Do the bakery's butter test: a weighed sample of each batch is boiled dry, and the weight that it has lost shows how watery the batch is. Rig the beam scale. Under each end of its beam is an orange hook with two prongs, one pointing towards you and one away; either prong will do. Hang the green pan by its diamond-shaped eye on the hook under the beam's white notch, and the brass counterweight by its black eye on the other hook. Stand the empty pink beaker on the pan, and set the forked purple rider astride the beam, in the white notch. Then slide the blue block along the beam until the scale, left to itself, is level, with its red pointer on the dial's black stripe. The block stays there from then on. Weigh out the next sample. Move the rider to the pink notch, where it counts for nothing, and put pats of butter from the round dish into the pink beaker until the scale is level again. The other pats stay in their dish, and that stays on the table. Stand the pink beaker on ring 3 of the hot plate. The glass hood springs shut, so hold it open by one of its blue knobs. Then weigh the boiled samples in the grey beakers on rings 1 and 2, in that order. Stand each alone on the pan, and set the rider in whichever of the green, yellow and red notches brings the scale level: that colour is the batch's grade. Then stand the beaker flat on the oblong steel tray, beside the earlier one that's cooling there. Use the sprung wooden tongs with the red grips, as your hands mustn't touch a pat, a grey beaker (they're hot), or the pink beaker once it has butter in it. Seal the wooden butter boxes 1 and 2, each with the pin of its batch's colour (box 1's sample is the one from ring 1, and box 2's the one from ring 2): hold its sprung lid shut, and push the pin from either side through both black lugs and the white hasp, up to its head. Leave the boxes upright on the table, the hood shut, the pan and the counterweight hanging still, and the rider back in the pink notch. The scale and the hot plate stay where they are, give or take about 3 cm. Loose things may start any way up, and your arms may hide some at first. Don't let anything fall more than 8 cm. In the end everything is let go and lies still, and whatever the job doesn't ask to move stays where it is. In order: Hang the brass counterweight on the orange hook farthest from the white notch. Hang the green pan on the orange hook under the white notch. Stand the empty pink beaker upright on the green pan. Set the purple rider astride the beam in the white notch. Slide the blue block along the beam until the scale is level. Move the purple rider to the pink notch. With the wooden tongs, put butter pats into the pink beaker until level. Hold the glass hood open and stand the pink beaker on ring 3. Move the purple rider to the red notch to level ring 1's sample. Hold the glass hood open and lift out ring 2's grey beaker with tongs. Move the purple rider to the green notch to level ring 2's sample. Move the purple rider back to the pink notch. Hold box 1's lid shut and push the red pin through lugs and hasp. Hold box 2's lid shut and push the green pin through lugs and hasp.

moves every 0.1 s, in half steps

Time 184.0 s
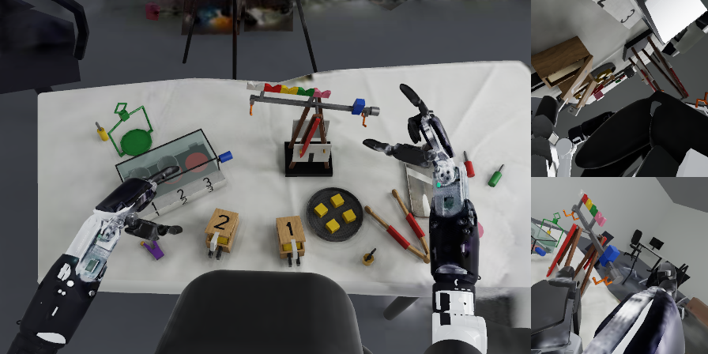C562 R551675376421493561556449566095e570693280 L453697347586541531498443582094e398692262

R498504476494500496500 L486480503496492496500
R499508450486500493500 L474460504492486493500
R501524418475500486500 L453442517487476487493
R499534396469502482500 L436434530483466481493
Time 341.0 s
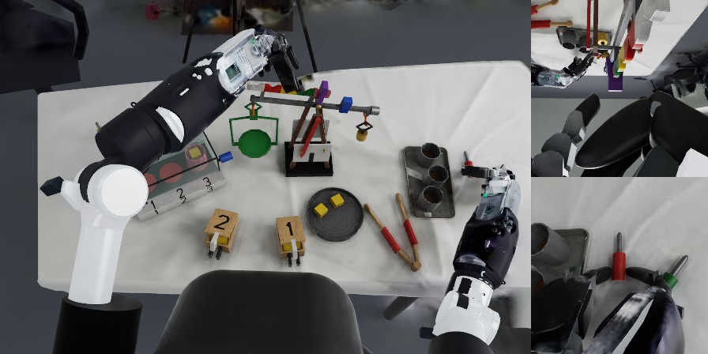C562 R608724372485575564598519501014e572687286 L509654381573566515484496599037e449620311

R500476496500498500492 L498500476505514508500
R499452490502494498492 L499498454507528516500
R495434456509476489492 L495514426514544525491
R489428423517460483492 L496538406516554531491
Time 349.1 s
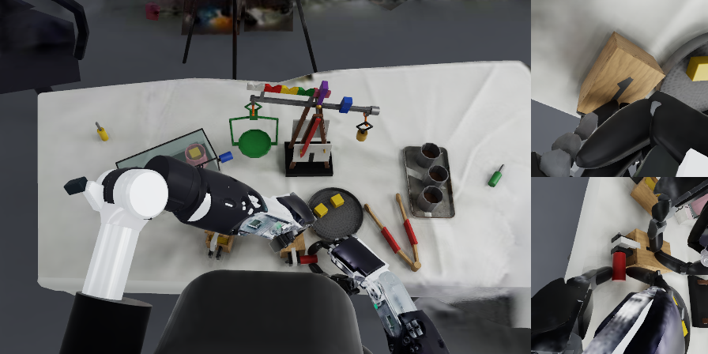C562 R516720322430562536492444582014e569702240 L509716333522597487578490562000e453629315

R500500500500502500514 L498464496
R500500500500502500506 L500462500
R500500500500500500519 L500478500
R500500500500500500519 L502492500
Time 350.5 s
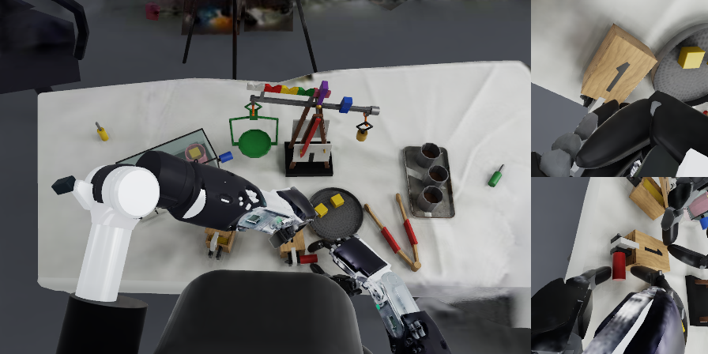C562 R517719322430562536492444582025e570702239 L508710332522597487578490562000e451624313

R561468482503500486500
R581466485504498472500
R606470497509498457500
R623476508513496447500
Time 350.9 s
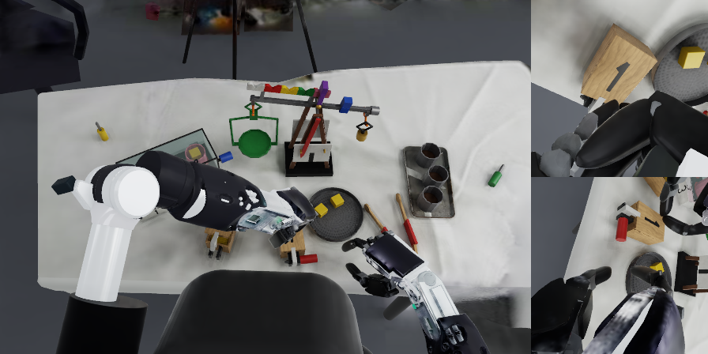C562 R536711320445574538478443579025e581693236 L508710332522597487578491562000e451624313

R629480516510496443507
R628482522510496443507
R626484532512496443509
R625488538512496443508
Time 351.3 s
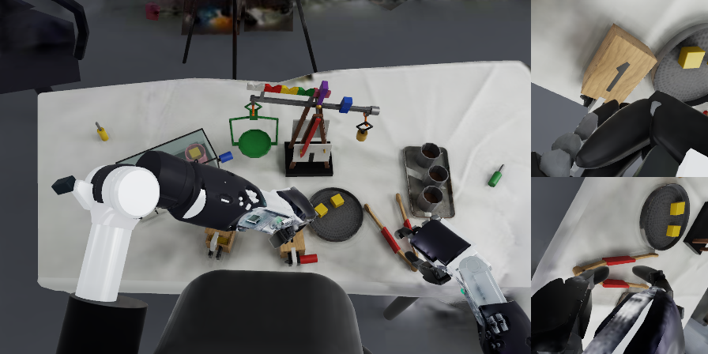C562 R562708325478587544452451573031e592682238 L508710332522597487578491562000e451624313

R623492544511496445509
R621494550511496447508
R618496557511496449508
R614500559511496451507
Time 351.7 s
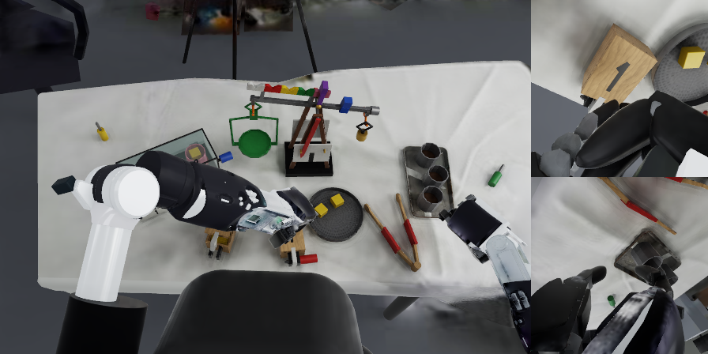C562 R588708335510586551434468568037e598675245 L508710332522597487578491562000e451624313

R612504563511496451505
R610506565511496451500
R605508569511496455500
R599510572509498457500
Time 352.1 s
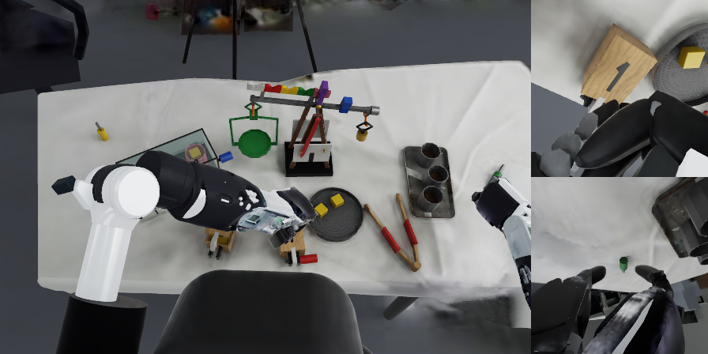C562 R611711348537573557424488564038e599672255 L508710332522597487578491562000e451624313

R574508561508498467500
R551506549507498478500
R526502526503500490500
R505498512
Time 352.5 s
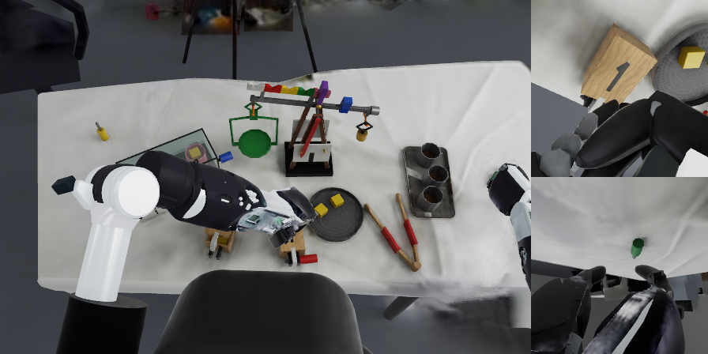C562 R620713356546565560423497563038e598671264 L508710332522597487578491562000e451624313

R498498504
hold
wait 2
R487512513
R476524526
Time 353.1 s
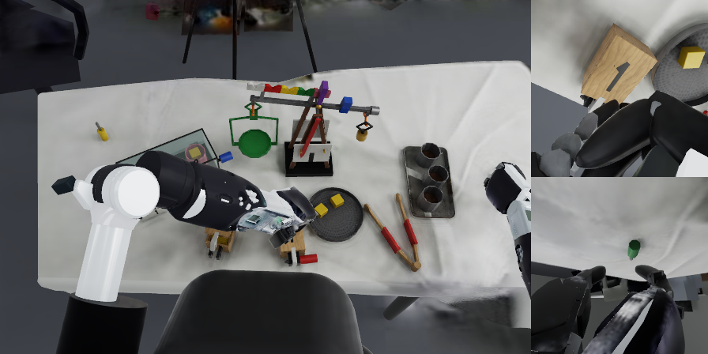C562 R619714358546566560423497563038e597672266 L508710332522597487578491562000e451624313

R478530531
R486530531
R498528526
R508526524
